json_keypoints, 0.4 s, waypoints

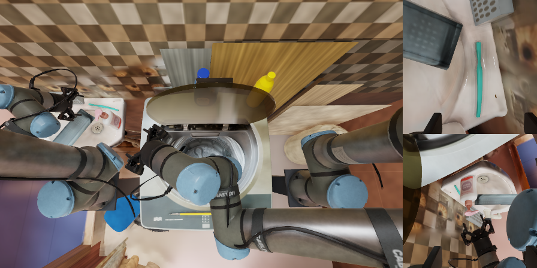R 170 211 252, 38 67 -64, -86 51 2, 88. L 402 589 27, 33 -5 -94, 92 -21 33, 87. Camera 72 9 761, 24 -1 -97, -2 -100 1
{"right": {"points": [124.2, 130.9, 328.3, 216.1, 184.1, 250.6, 123.4, 238.7, 253.0]}, "left": {"points": [363.0, 595.2, 139.7, 451.9, 577.9, 44.5, 353.1, 600.4, 8.7]}}

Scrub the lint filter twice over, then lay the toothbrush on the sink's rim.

{"done": true}
